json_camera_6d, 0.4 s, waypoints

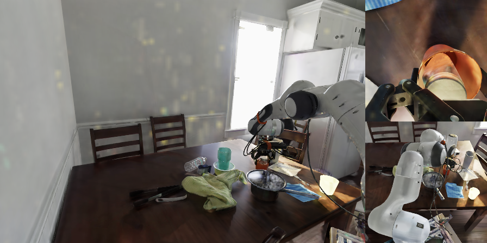R 505 275 1137, -1 98 22, -100 -2 3, 77. Camera 592, 2 -97 -23
{"arm": {"position": [0.505, 0.275, 1.137], "rotation": [-0.033, 0.219, -0.975, -0.999, -0.022, 0.029], "gripper": 0.077}}

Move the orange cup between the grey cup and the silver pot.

{"arm": {"position": [0.500, 0.279, 1.150], "rotation": [-0.025, 0.230, -0.973, -0.999, -0.026, 0.020], "gripper": 0.036}}
